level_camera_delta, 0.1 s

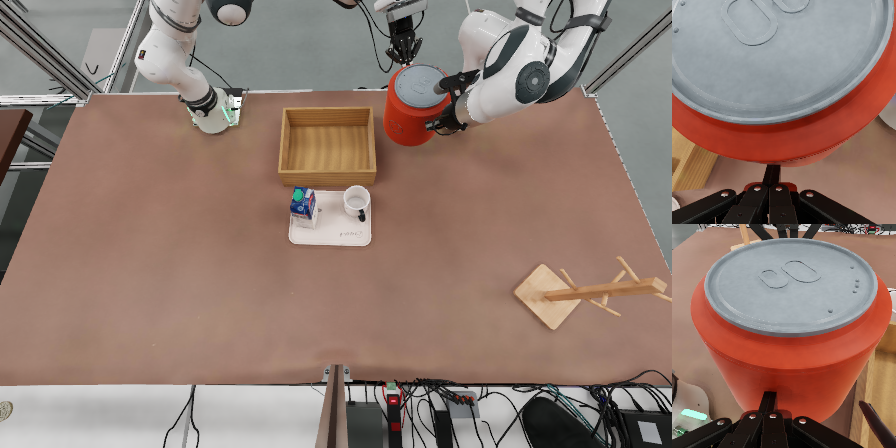R 236 672 791, 28 70 -66, -93 5 -35, 0. L 295 687 567, -17 88 44, 94 2 33, 0. Camera 937, -1 94 33, 100 2 0

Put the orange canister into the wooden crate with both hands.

R492481474496502502500 L492479525506500501499
